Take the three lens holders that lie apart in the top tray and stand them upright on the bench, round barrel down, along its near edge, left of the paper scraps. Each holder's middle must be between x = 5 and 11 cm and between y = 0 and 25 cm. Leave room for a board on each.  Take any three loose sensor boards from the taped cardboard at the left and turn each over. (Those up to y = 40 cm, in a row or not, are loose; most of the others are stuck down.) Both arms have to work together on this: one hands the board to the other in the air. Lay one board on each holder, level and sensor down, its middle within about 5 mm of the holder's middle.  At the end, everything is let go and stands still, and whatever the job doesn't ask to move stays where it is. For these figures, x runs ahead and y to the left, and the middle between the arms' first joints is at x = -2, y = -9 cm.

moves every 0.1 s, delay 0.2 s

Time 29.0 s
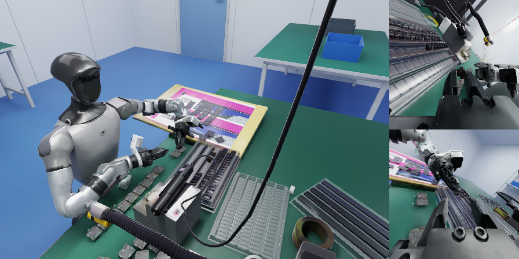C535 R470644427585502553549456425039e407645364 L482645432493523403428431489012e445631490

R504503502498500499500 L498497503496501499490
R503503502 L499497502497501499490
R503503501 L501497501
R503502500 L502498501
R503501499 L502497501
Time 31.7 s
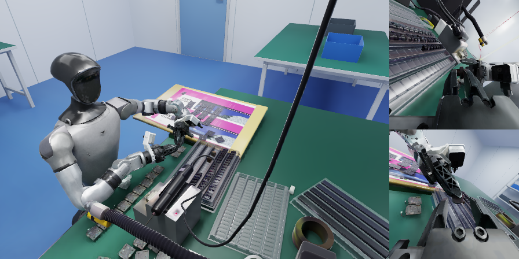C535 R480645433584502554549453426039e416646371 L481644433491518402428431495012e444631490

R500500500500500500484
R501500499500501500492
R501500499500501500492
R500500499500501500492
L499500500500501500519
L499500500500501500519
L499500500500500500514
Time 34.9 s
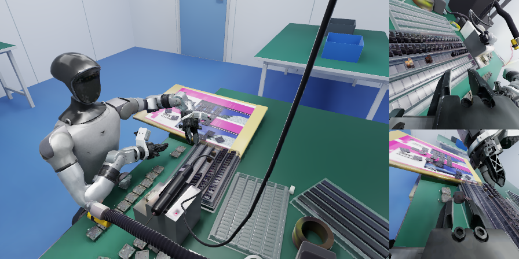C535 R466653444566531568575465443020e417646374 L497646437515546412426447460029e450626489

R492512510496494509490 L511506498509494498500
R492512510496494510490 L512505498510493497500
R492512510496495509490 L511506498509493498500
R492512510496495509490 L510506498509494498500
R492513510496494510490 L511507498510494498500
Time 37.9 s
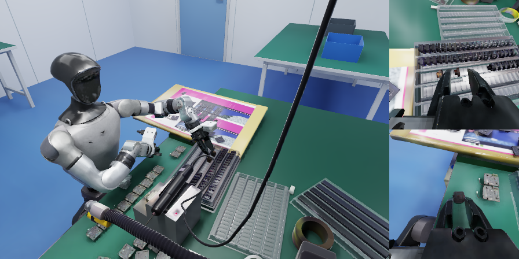C535 R454671458519564574597499475020e427641385 L514654434549574454442489420029e460627479

R499501502 L502500500
L502499500
L502499500
L502499500
hold
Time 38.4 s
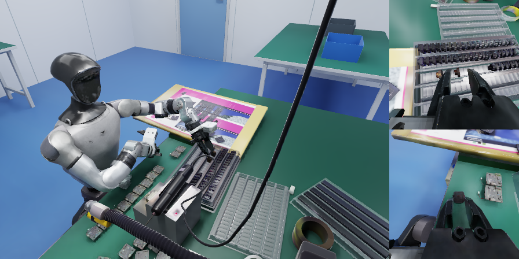C535 R454671459517564575597501477020e428641386 L514655434549575455442490419029e461627478

hold
hold
hold
L500506499502499503500
L500512499504498505500
L500515500505498507500
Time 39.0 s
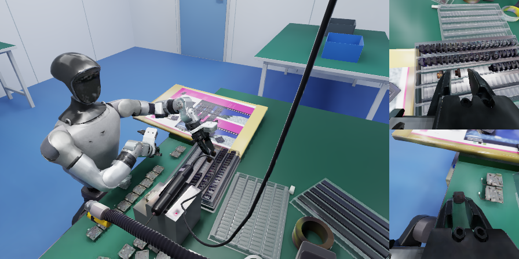C535 R454671459517564575597501477020e428641386 L514655434549575456442491419029e461627478

R500506500 L499517502506499507500
R501512500 L499516502506499507500
R501517500 L499516502506499507500
R502514499 L498513502504499506500e504494496
R502511499 L499511502503499504500e502494501
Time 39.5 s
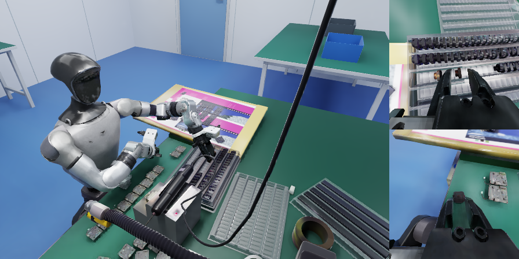C535 R453673460516564575597503477020e427641386 L514660433544581461444491418029e464627474

R502508499 L498508501
R502506499 L499506499
R501504499 L500503500
R501503499
R501502499 L500501502
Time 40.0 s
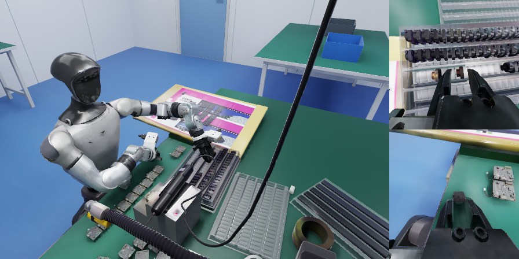C535 R453677460516564575597503477020e426642386 L514664433540584465445491417029e465626473

R501501499499501499519 L500501502500500500476
R501501499499501499519 L499501502500500500476
R501501499499501499514 L499501502500500500488
L499501501501500500495
L499501501501500501495
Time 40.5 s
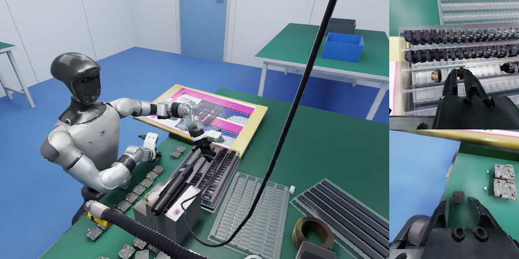C535 R453678459516565575597502477036e426642386 L514664433541584464445491417012e464626474

L499501501501500501495
hold
R500495500 L499495500499500499490
R500491500 L499489500498500498490
R500487501 L500483499497500496490
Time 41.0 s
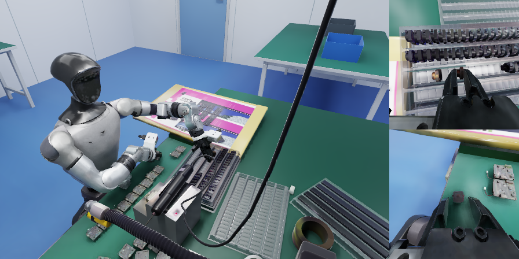C535 R454678459517565574597502476038e426642387 L514664434541584465446491417012e464626474

R500487500 L502479497496500495490
R499490501 L502483497496500496490
R500489498 L499486497496501497490
R501487496501501499500 L496487498496501499490
R501484495 L495485498496501499490
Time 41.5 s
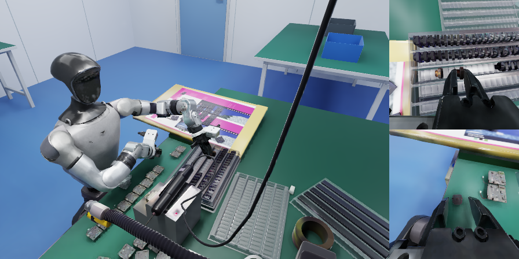C535 R454673459518565574597500476038e427641386 L514659434543582463445491417012e464625475

R501487495501501499500 L496486497496501499490
R502487493502503497500 L494488497493503500490
R503487491503504494500 L492489497490505501490
R504487489503505492500 L491488497489506501490
R503488492503504493500 L495487496490505499490
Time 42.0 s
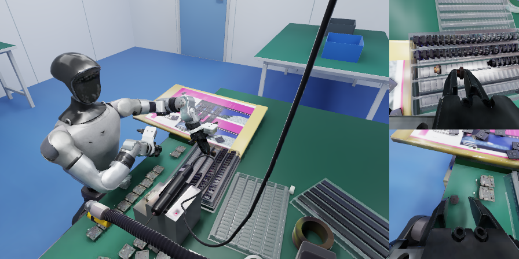C535 R455668457523563575596497474038e427641384 L510656434541581458443486419012e462624478

R504489490503504493500 L495487496489505499490
R504489489503505493500 L494488497489505499490
R506488488503505491500 L492488497488506500490
R506489490502505492500 L495487497490505499490
R506489489502505492500 L495487497490505499490
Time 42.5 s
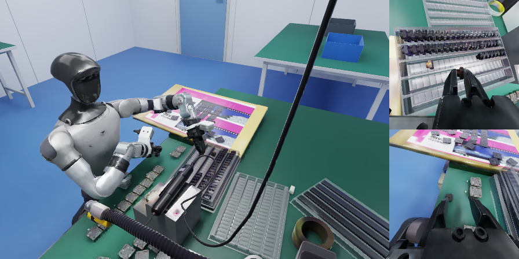C535 R456663452534556575594488467038e424642379 L505654434533576444437473427012e458623482

R506489489503505492500 L494488497489505499490
R507490486503506491500 L492489498488505499490
R506490490503504492500 L494488497489505499490
R505489490503504491500 L495487497490505498490
R506490489502505491500e489505492 L494487498489505499490
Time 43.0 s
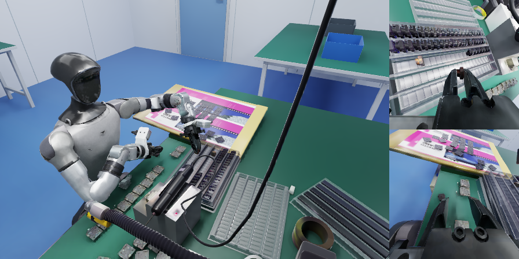C535 R459659447546549574589479459038e421644375 L500653433525568431433461437012e455623486

R506490487503505491500e487505491 L492489499489506500490
R506491489502504492500 L494488498490505499490
R507491487502504491500 L494489498490505498490
R506490488503505491500 L493490499490505499490
R507490486503505491500 L491491498489506500490
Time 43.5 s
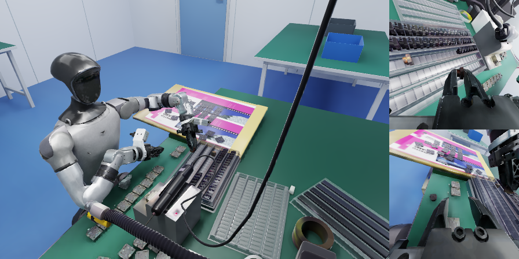C535 R461655443556540572583470452038e417645371 L496650433517558421430451448012e452624488

R505491490503504492500 L493491498490505499490
R505491490503504492500 L493492499490505500490
R505491489503504492500 L492491499490505500490
R506492488502505491500 L492491499489505500490
R506492489502504492500 L492492500490504500490
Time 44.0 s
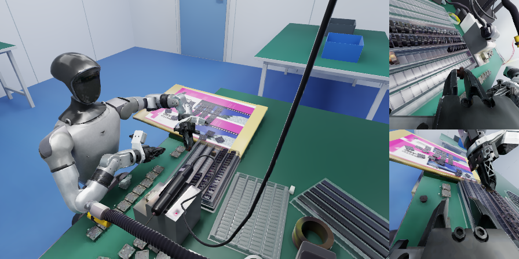C535 R464652437566530569575463445038e413645368 L491648433509548413428443461012e449625490

R505493491502504492500 L493493500491504499490
R505494491502503493500 L494493500492504499490
R504495491501503494500 L495493499492504499490
R505497491501503495500 L496494500493503500490
R504497492501503496500 L496496500494502500490
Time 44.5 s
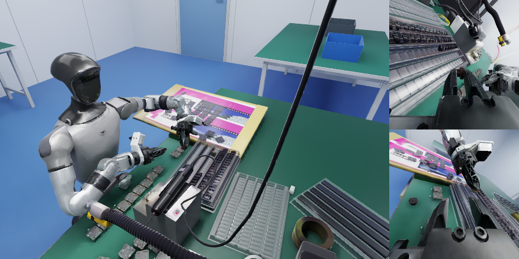C535 R466648433573520566567457439038e410645365 L487647433501537407427437474012e447626491

R504497493501503496500 L495497500494502500490
R504498493500503496500 L496497500495502500490
R505498494500503496500 L497495500495502499490
R505499495500502497500 L497496500495502499490
R504500495500502497500 L497497501496502499490
